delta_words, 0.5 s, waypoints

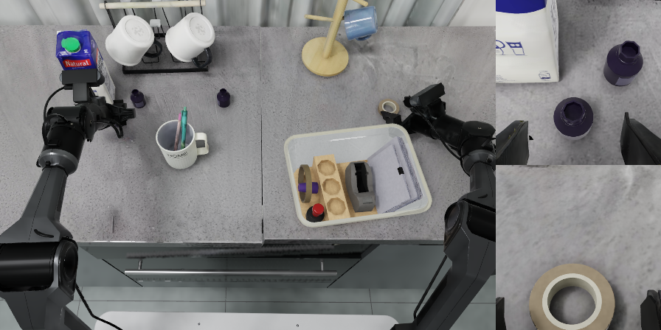R 378 822 557, -45 54 71, 85 0 53, 74. L -312 752 502, -5 77 64, 100 0 8, 51. Camera 849, 1 90 44, 100 -1 0

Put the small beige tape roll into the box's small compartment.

R left 10 down 13 away 13 tipaway 0 close 5 L right 1 tipaway 0 close 1
